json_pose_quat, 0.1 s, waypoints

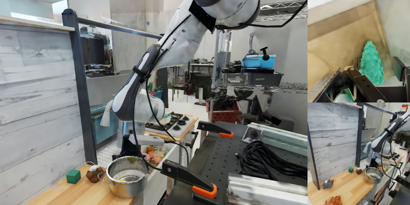R 583 4 -63, -12 37 -92, 32 89 32, 55. Camera 209 417 382, 51 -82 -25, -85 -53 0
{"arm": {"position": [0.583, 0.004, -0.063], "rotation": [0.088, -0.148, -0.969, -0.176], "gripper": 0.055}}

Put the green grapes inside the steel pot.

{"arm": {"position": [0.595, 0.004, -0.075], "rotation": [0.070, -0.150, -0.971, -0.171]}}
